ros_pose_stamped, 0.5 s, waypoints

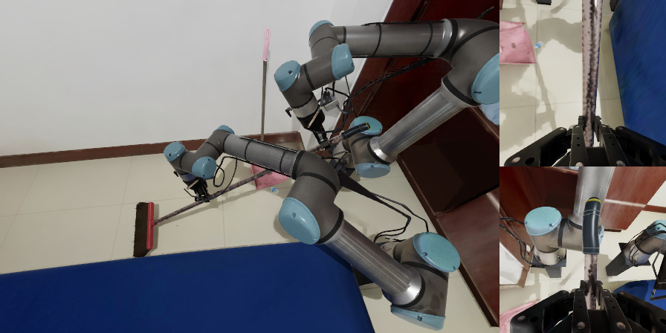R 232 -133 642, -53 19 -82, 10 98 16, 21. L 701 -128 329, -22 19 -96, 10 98 17, 21. Camera 564 330 1266, -7 -54 -84, -99 13 0
right_pose: {position: {x: 0.2316, y: -0.1334, z: 0.6416}, orientation: {x: -0.023, y: -0.955, z: -0.093, w: 0.281}}
right_gripper: {position: 0.0208}
left_pose: {position: {x: 0.7009, y: -0.1285, z: 0.3285}, orientation: {x: -0.040, y: -0.989, z: -0.090, w: 0.115}}
left_gripper: {position: 0.0209}

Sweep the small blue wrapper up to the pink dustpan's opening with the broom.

right_pose: {position: {x: 0.2619, y: -0.1383, z: 0.5249}, orientation: {x: -0.013, y: -0.972, z: -0.084, w: 0.220}}
right_gripper: {position: 0.0001}
left_pose: {position: {x: 0.7689, y: -0.1320, z: 0.2761}, orientation: {x: -0.028, y: -0.995, z: -0.081, w: 0.051}}
left_gripper: {position: 0.0000}
